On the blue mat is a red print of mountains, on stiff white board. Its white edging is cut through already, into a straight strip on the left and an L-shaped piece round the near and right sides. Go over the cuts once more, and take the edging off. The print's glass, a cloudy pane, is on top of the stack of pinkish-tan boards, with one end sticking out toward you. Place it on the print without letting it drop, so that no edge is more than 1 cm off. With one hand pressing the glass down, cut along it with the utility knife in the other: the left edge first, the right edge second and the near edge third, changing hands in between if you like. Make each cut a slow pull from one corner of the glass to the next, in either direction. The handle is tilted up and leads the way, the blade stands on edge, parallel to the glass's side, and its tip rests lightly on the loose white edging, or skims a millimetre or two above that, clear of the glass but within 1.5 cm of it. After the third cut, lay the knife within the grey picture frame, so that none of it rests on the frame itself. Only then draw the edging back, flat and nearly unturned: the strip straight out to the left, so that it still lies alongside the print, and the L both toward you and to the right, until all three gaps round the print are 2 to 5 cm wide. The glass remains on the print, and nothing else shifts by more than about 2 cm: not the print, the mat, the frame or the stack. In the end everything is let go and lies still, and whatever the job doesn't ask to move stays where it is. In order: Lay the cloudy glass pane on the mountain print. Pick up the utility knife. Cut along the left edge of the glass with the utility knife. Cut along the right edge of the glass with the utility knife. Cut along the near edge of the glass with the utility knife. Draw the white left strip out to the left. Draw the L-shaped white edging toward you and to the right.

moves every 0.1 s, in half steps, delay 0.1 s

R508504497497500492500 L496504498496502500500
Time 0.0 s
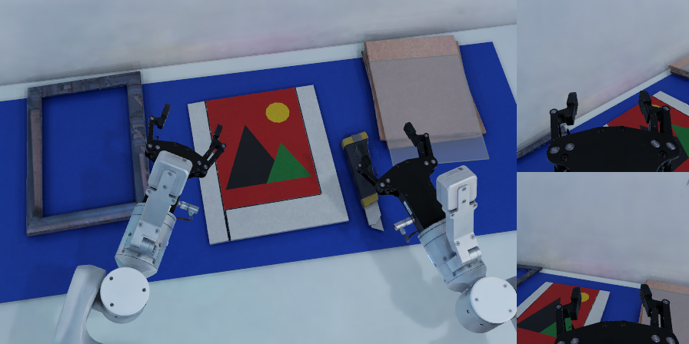C563 R546710369457493590590495543070e603717234 L478705371528494596593525474070e436715231

R517510496494500483500 L493508495490502501500
R529512493493502473491 L483512492484504502494
R535514492492502467491 L479514489480506502494
R537514490492502465488 L473516489478506501492
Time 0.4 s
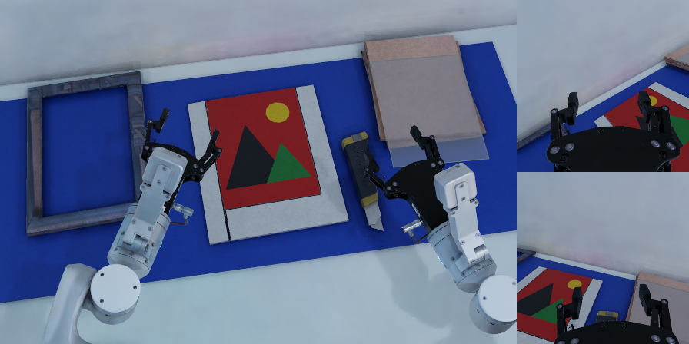C563 R549713368457504590589484543066e607715234 L476708370531503595593522470067e434713230

R540514489490502463493 L475516489478506501495
R540514489490502463491 L475514489477506503492
R539512491490500463494 L473514489475506503494
R537518490490500463490 L473514489476506501492
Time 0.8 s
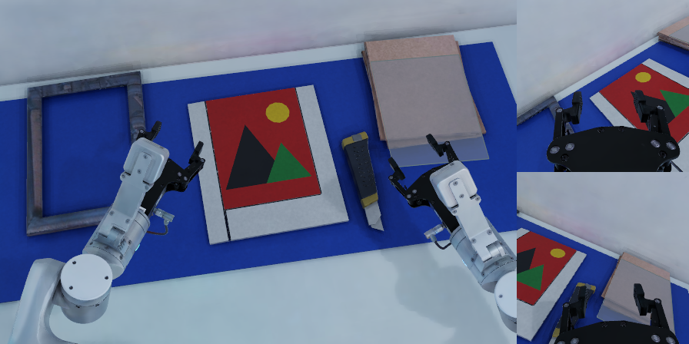C563 R559717366463524590581462544053e617710235 L471713367535523591590517461057e428709230

R535518490490502463493 L473514491478506501495
R533526492490502465490 L473516491475506503493
R533532494490500465493 L471518491475506503495
R537544496490500463490 L471514491476506501492
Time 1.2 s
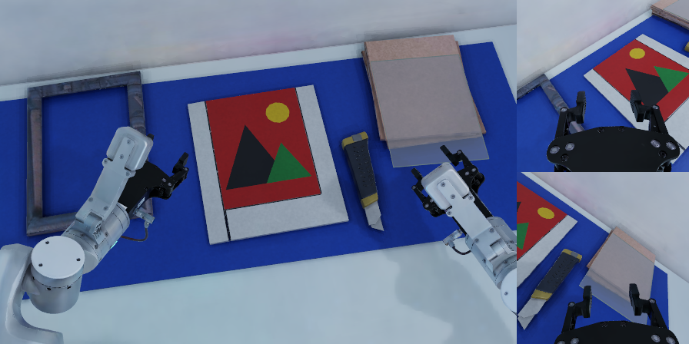C563 R566722364471537588572447546043e623706237 L467717365539537584588511454050e423706232

R532544498490500465494 L473516491478506501494
R520532498492500479500 L480508496488504503500
R516526500496500483493 L486508496490502503495
R518528498494500481494 L489512495488502501495
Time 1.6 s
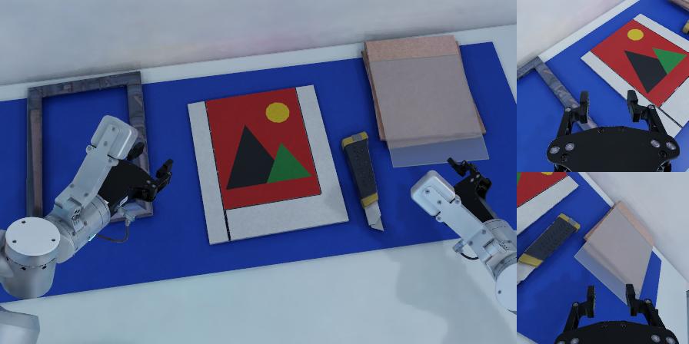C563 R572729364480547586559436548035e627702241 L463720363541549577586505450042e419701235

R518530498494500481500 L488508497488502501500
R514520500496500485500 L488508497490502501500
R510514499497502492500 L494504497
R508510501499500494500 L494504497496502500500
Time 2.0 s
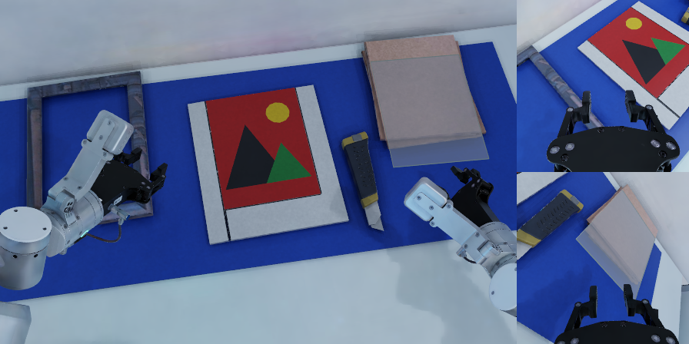C563 R574734363486551585553432551031e629701242 L461721362542554573586502449039e418700237

R508512501497500492500 L496506498494502499500
R510514499497500492500 L492504499
R508514499497500492500 L494504499496500502500
R510516499497502492500 L494506497494502501500
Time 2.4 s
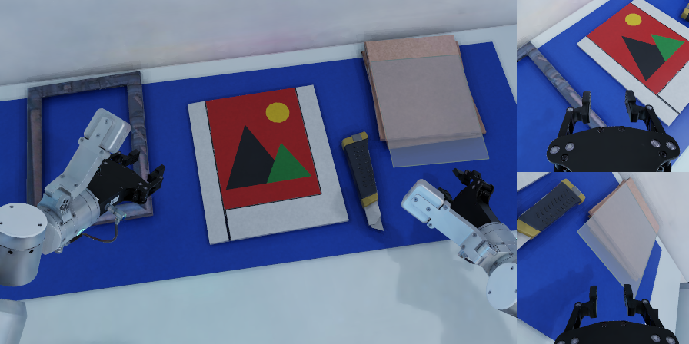C563 R576736363489553584549430552031e629700243 L460722362543556571585501448039e417699238

R506510501499500494500 L496502498
R502504500
hold
hold
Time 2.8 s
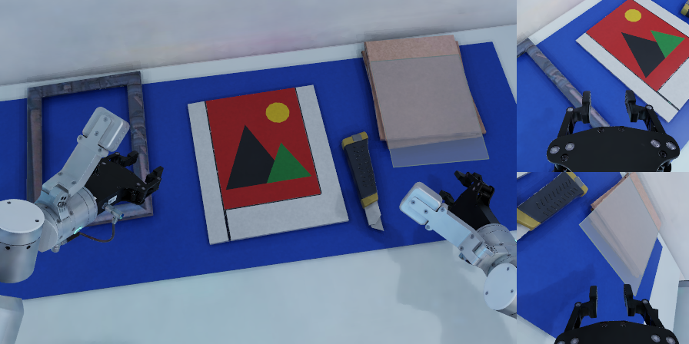C563 R577737363490554583547429552031e629699244 L460722361543557570585500447039e417698238

hold
R501506506501496492500
R501510512502490484500
R500514518503484474500
R499516522504480468500
R497518524504480468500
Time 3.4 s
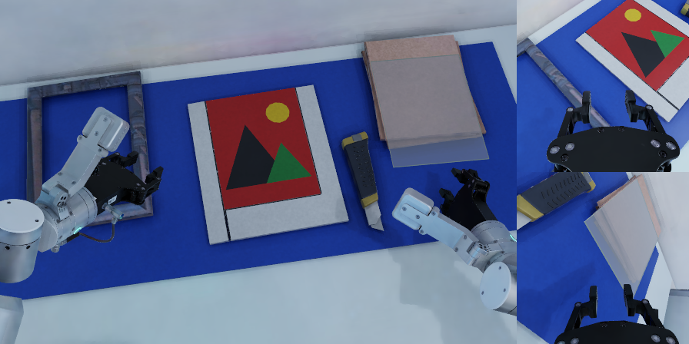C563 R577740366491554584532422554031e630697248 L460722361543557569585500447039e417698238

R499518524506480468500
R499518524506480468500
R499520524503480470500
R498514530503486476500
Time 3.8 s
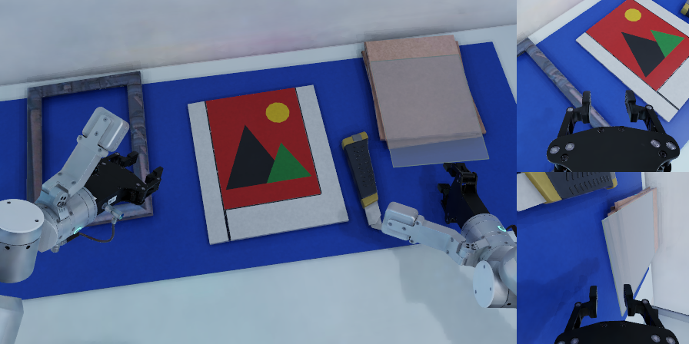C563 R576744371490553584503415553031e631694255 L460722361543557569585500447039e417698238

R500512532502490482500
R494508536501494492500
R494506538
R494502534
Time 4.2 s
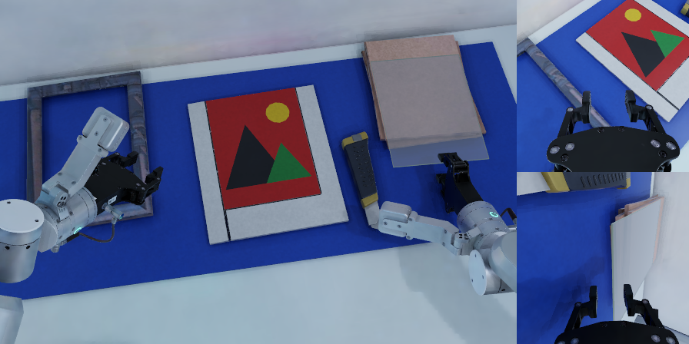C563 R576746377490553584493415552031e629693259 L460722361543557569585500447039e417698238

R495502528
R494498515502500500490
R495494507502500500490
R498490504502500500485
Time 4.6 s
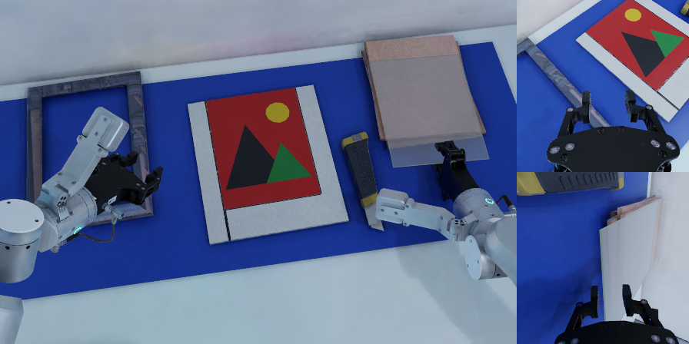C563 R576746381490552585493415552026e627694262 L460722361543557569585500447039e417698238

R498486504504500500490
R498478504508500501490
R500472504514500502494
R502470504516500504494
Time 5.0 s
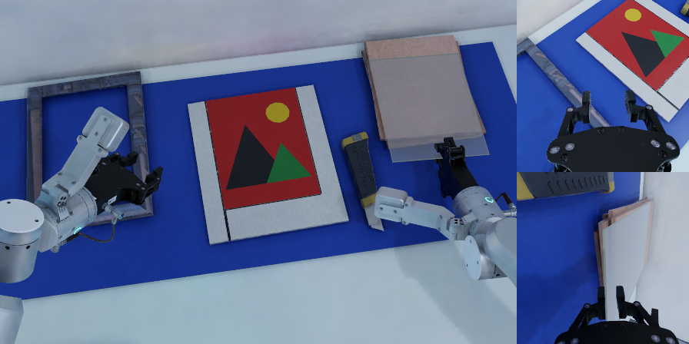C563 R575743382490549587493413548012e627694262 L460722361543557569585500447039e417698238

R502472502514502504500
R500470504514500502500
R499470506514500502500
R499470506514500502500
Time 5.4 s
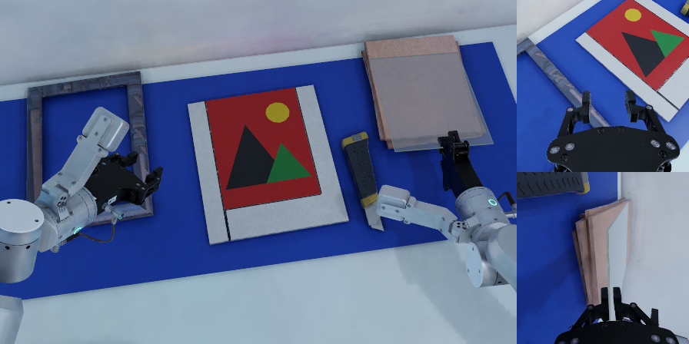C563 R575737383489539591495408539006e628695260 L460722361543557569585500447039e417698238

R499468508514500502500
R499476506510500501494
R499482506508500501494
R498490502
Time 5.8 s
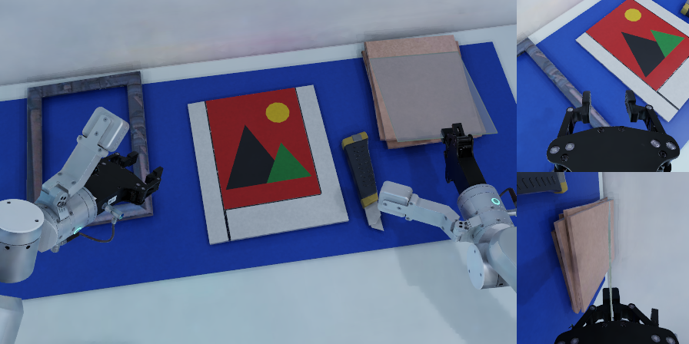C563 R575731385489531594495405531002e628695259 L460722361543557569585500447039e417698238

R498496500
R498488500
R498478500
R486470498
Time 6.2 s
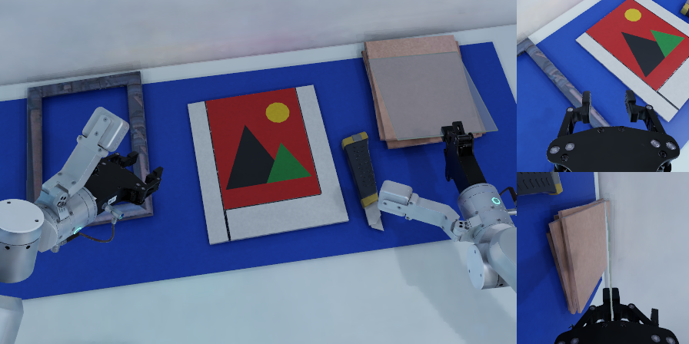C563 R575730384489531594495405531002e628695259 L460722361543557569585500447039e417698238

R476464497
R449468490502498502498
R429478486502496502498
R443488489
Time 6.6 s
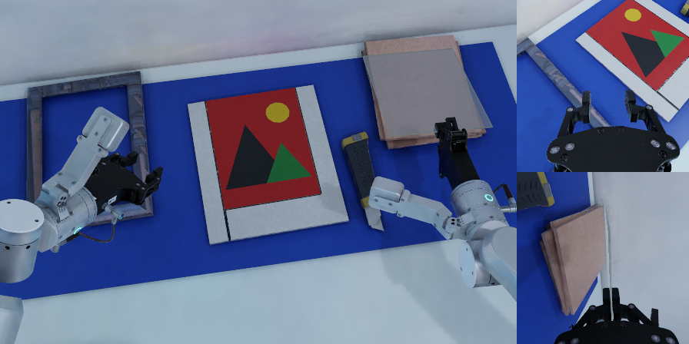C563 R569726383489531594495405531002e627695260 L460722361543557569585500447039e417698238

R447492490
R439494487502498500498
R423494483502494502498
R425494483
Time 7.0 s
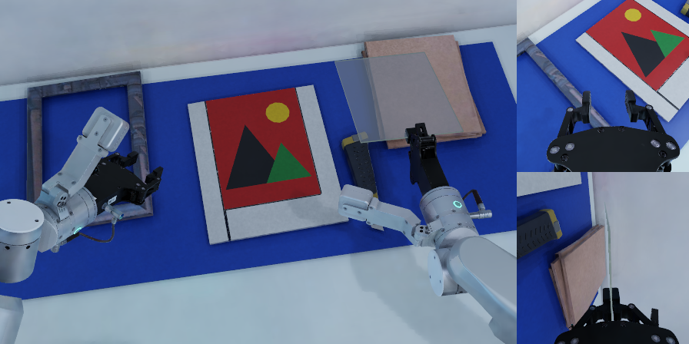C563 R558726380487531594495405531002e622698263 L460722361543557569585500447039e417698238

R425494483500496502498
R423494483
R427494485502496500498
R425496485502496500498
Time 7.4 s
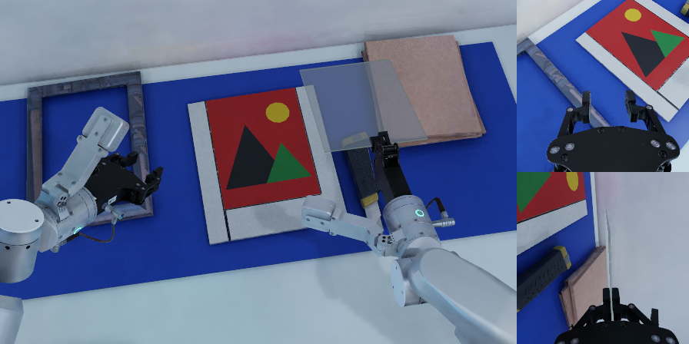C563 R542726376485531594494405531002e615701266 L460722361543557569585500447039e417698238

R431498484
R431500484502496502498
R427504485
R441504487
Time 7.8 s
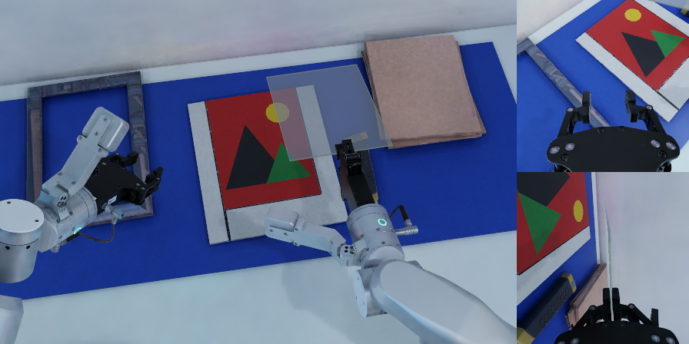C563 R529727373483531593494405531002e607703269 L460722361543557569585500447039e417698238

R441508487
R441512489
R447512488e453522492
R457508491e459520487
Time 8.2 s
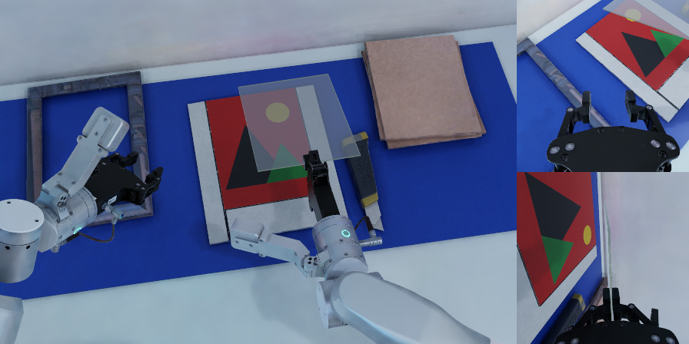C563 R519729371482531593493405530002e599706270 L460722361543557569585500447039e417698238

R465514492
R465512492
R471506493
R480502496
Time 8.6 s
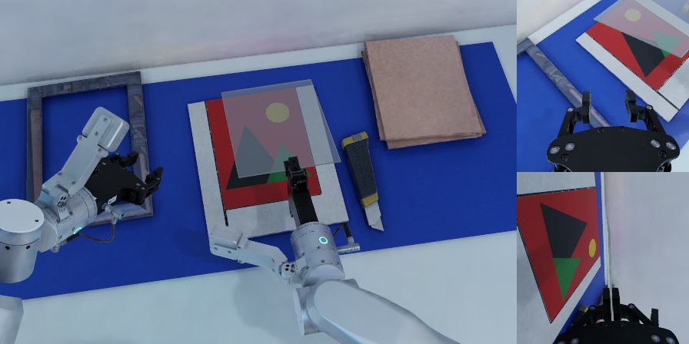C563 R512732369482531593494405531002e593709269 L460722361543557569585500447039e417698238

R484502496e482512486
R486502496e480514482
R483506494
R486504496
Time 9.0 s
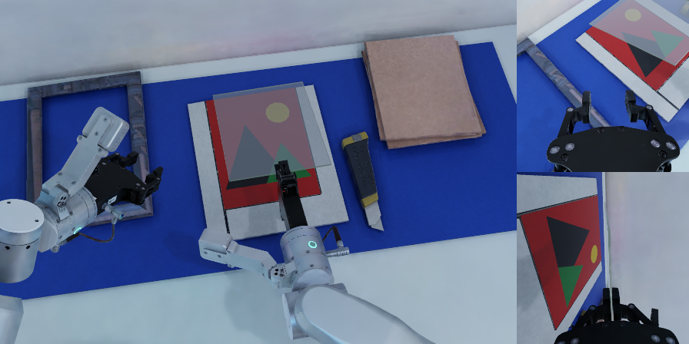C563 R509733368482531593493405530002e589710267 L460722361543557569585500447039e417698238

R484500498
R484500496
R490498497
R496498500e493506491
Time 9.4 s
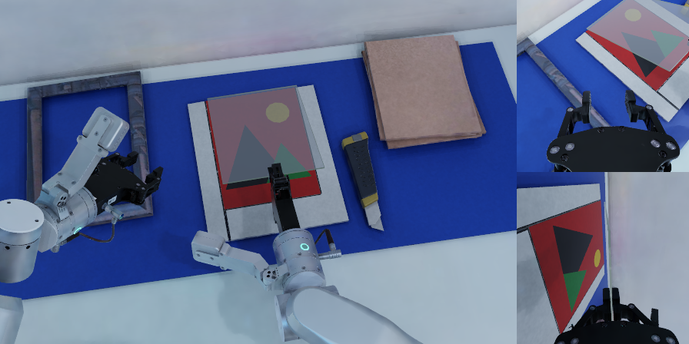C563 R507734368482531593494405531002e587711267 L460722361543557569585500447039e417698238

Re495506491
hold
R498496500
R498496500
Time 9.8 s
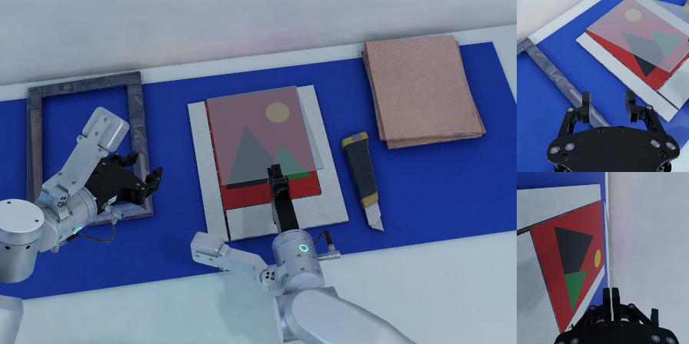C563 R507734367482531593494405530002e586711266 L460722361543557569585500447039e417698238

R498496500
R498496500
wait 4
R500502500
R500506500
R502510500
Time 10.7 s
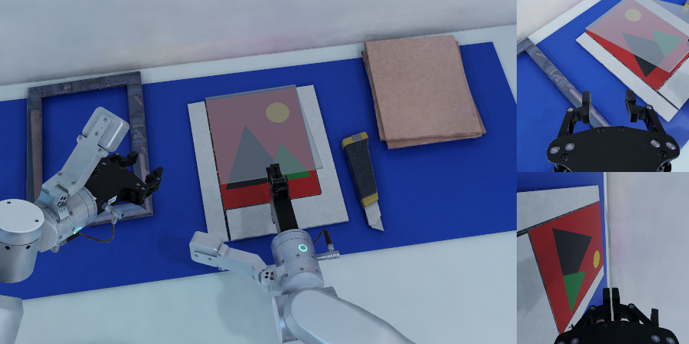C563 R506734367482530594494405530002e586712266 L460722361543557569585500447039e417698238

R502514498496500500498
R500514498496500500514
R500512498498500500505
R500512498
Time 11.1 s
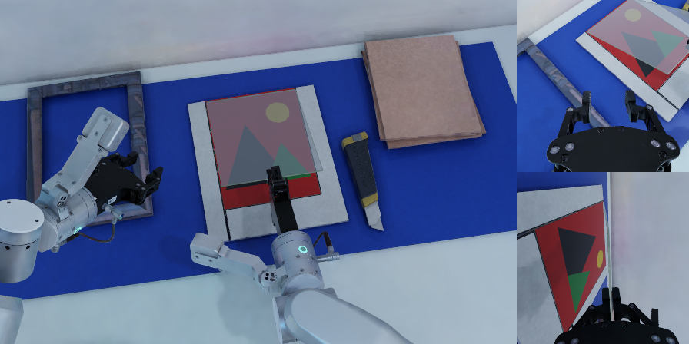C563 R506735367482531593494405531009e586712265 L460722361543557569585500447039e417698238

R502516496496500498500
R501520494492500497500
R501524494490500497505e495504491
R502526496490500499505e495504491
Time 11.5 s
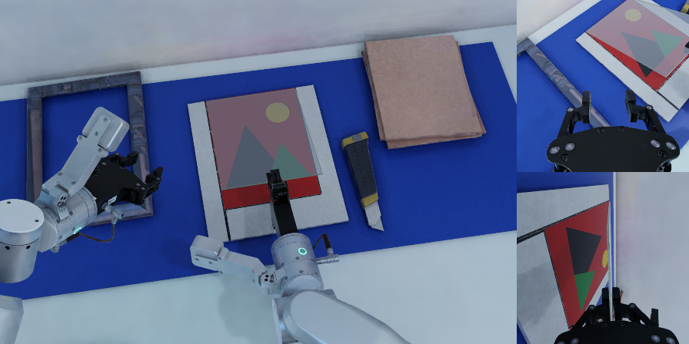C563 R506738367483534592493406533004e585712265 L460722361543557569585500447039e417698238

R503530494486500498500
R505530495486500496500
R502524496490500497500
R502524496490500497500
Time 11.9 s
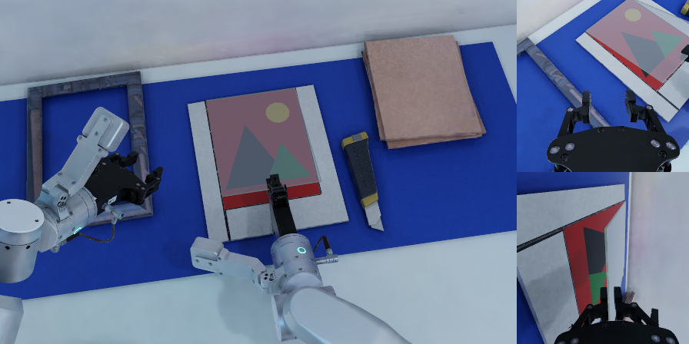C563 R507742366483541589492409541008e584712265 L460722361543557569585500447039e417698238

R502522496488500497500
R500518498490500499500
R500516500492500499500
R500518498490500497505
